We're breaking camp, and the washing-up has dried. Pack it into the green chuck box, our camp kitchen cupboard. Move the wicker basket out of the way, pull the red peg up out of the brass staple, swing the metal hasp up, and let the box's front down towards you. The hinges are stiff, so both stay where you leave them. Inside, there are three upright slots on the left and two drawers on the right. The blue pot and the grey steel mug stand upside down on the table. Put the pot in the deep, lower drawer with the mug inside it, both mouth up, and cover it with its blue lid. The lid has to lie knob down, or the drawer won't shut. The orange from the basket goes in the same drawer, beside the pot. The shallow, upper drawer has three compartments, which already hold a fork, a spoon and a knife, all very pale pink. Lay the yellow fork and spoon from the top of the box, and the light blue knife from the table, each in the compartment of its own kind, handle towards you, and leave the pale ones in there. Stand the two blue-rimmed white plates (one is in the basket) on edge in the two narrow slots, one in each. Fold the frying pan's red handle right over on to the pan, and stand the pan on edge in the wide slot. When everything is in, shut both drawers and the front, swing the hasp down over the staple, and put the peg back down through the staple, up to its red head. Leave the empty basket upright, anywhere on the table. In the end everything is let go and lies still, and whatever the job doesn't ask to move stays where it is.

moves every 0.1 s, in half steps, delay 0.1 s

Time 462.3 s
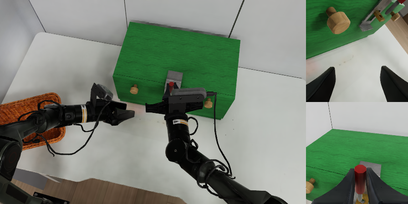C565 R510684350495524597600499505015 L478708342588541523545443431059

L498466492515508495500
L504472491514506497500
L511474492512504498500
L512474491512504499500
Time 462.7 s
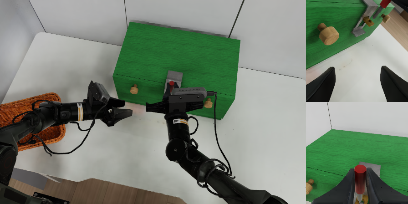C565 R510684350495523597600499505015 L477703341589538523541450424059

L513476493512502499500
L512478491510502500500
L512482491510502500500
L512480491510502500500
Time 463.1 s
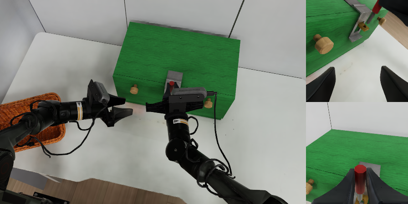C565 R510684350495523597600499505015 L478699341590537524540456419059

L511488494506502501500
L509492494
L509496494
L507498494
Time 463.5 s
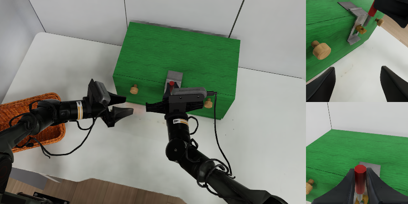C565 R510684350495523597600499505015 L478697341590537524539460417059

L507498494
L507498494
L507498494
L504498497
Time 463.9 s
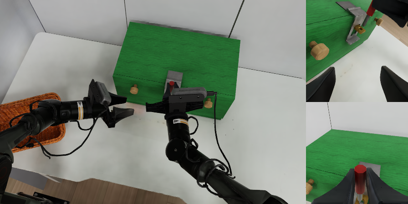C565 R510684350495523597600499505015 L479697341590537524539461417059

hold
hold
L500504498
L500504498
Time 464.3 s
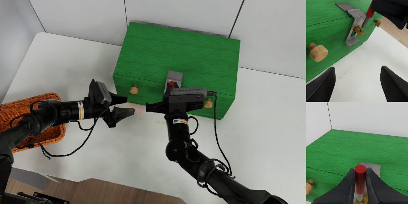C565 R510684350495523597600499505015 L479696341590537524539460417059

hold
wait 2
R502502502
R502504502
R503508504
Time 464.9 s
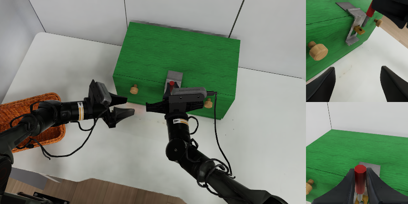C565 R510683350495523597600499505015 L479697340590537525539460417059

R502510502
R504512501
R504512501
R504512501
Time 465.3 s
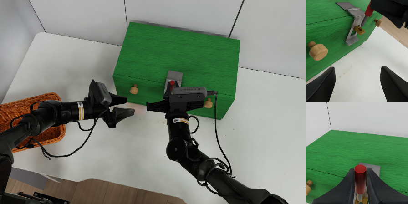C565 R510684351495523597600499505015 L479697340590537524539460417059

R504512499
R502510498
R501510496
R501510496
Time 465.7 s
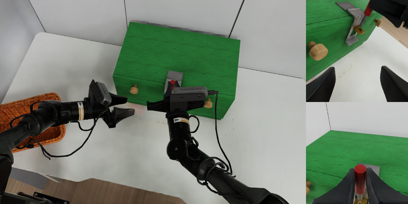C565 R511684352495522597600500505015 L479697340590537524539460417059

R501510496
R501510496
R500510498
R500508498
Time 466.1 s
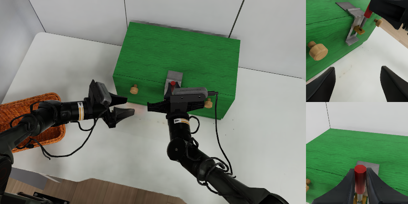C565 R511685351495523597600499505015 L479697340590537524539460417059

R498506500
R498506500
R500506500
R500508498
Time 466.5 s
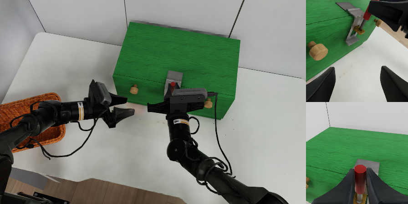C565 R511687351495523597600499505015 L479697340590537524539460417059

R500508498
R500508500
R500508500
R500510500
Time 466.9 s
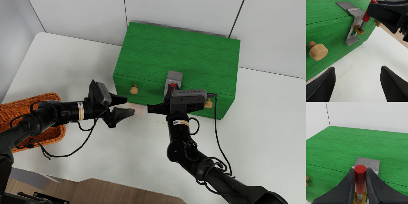C565 R511688351495523597600499505015 L479697340590537524539460417059

R502510498
R502512498
R502512500
R502514500
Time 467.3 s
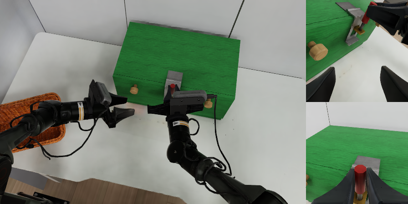C565 R511689351495523597600499505015 L479697340590537524539460417059

R502516500
R502514500
R502514500
R502514500
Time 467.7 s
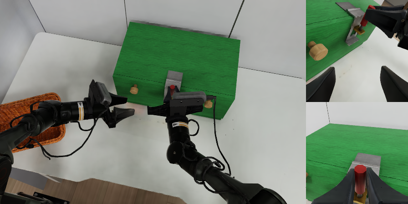C565 R511691351495523597600499505015 L479697340590537524539460417059

R502514500
R502516500
R502514500
R502514500
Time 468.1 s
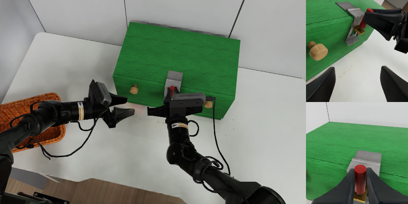C565 R511693351495523597600499505015 L479697340590537524539460417059

R502514500
R502510500
R502506500
R504504499
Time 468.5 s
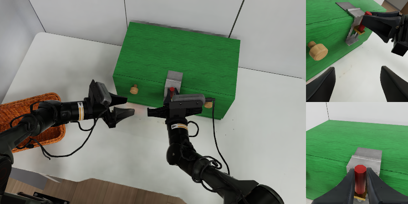C565 R511694351495523597600499505015 L479697340590537524539460417059

R504504499
R502504498
R502504500
R502504500
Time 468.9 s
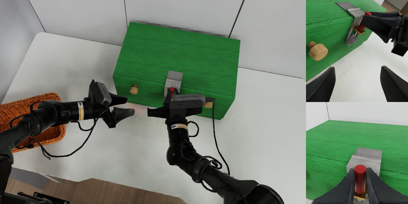C565 R511694351495523597600499505015 L479697340590537524539460417059

R502504500
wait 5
R502502500500500500517
R502502500500500500517
R502500500500500500513
R496494501
R496490501
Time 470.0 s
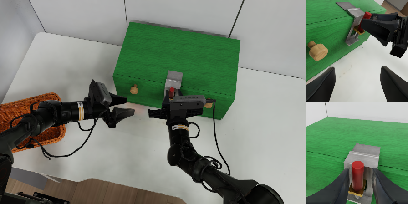C565 R512696351496524597600498505030 L479697340590537524539460417059

R496492501
R496492501
R496492501
R496492501
R500488482
R502484461
R514480442
R527482433
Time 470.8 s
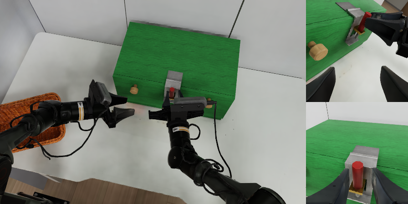C565 R512694348495523597600499505030 L479697340590537524539460417059

R545482433498502498517
R553480440498502498517
R552482446498500498509
R544490456496500499514
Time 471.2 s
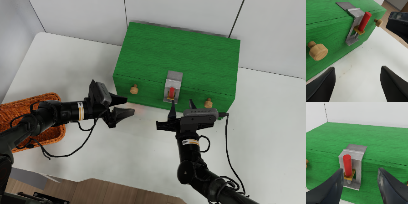C565 R518689338496521598600499505046 L479697340590537524539460417059

R535498464496498499514
R530502469494498499507
R525506474494500499500
R518506478
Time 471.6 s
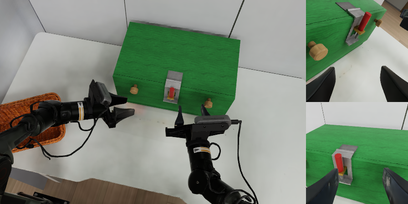C565 R524686332496521598600500505060 L479697340590537524539460417059

R517506482
R515508483
R515508483
R515510483495498497500
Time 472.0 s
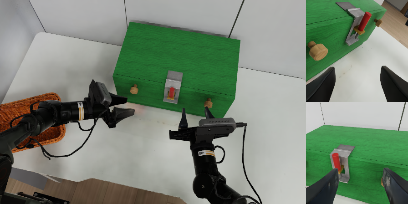C565 R526684330496521598600500505060 L479697340590537524539460417059

R513510485
R508512490493498497500
R503510493
R501512496
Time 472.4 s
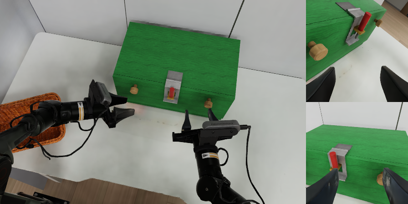C565 R528684328496521598600499505060 L479697340590537524539460417059

R501510496
R501510496
R501510496
R501510496
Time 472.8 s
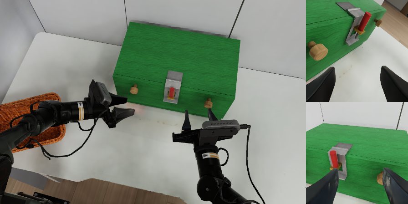C565 R528685328495522597600499506060 L479697340590537524539460417059

R502508498
R502506498
hold
hold
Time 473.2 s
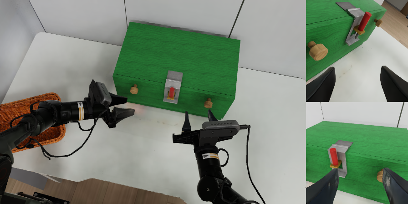C565 R528686328495524597600498506060 L479697340590537524539460417059

hold
hold
hold
hold
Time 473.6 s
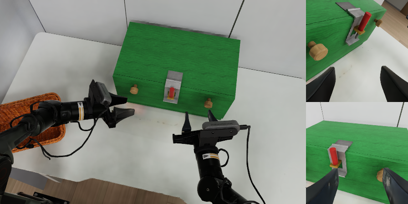C565 R528686328495524597600498506060 L479697340590537524539460417059

hold
hold
hold
hold
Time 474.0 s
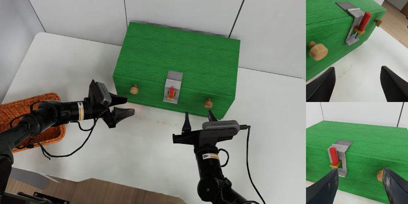C565 R528686328495524597600498506060 L479697340590537524539460417059

hold
hold
hold
hold
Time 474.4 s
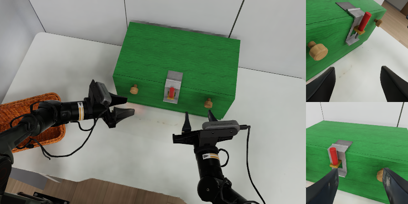C565 R528686328495524597600498506060 L479697340590537524539460417059

done
